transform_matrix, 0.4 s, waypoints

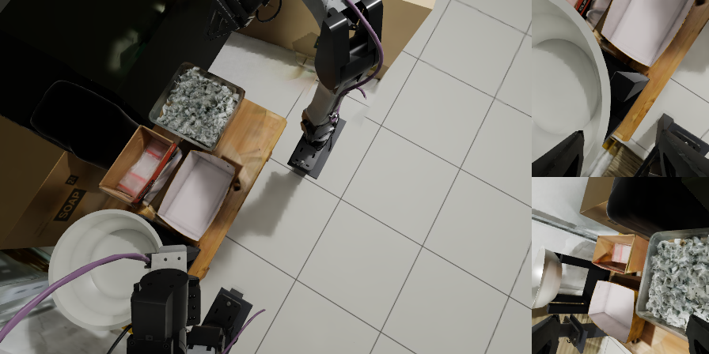R 307 -322 702, 46 75 -47, 23 -61 -76, 80. L 117 167 711, 40 -18 -90, -82 -50 -27, 49. Camera 5 -1 1260, 8 -16 -98, -88 -47 0
right matrix: 0.859 0.228 0.458 0.307 -0.239 -0.612 0.754 -0.322 0.452 -0.757 -0.471 0.702; gripper: 0.080
left matrix: 0.401 -0.824 0.400 0.117 -0.848 -0.499 -0.177 0.167 0.346 -0.269 -0.899 0.711; gripper: 0.049

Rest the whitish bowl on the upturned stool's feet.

right matrix: 0.857 0.228 0.462 0.307 -0.244 -0.611 0.754 -0.321 0.453 -0.759 -0.468 0.702
left matrix: 0.398 -0.799 0.451 0.125 -0.841 -0.514 -0.169 0.170 0.366 -0.312 -0.877 0.723; gripper: 0.050
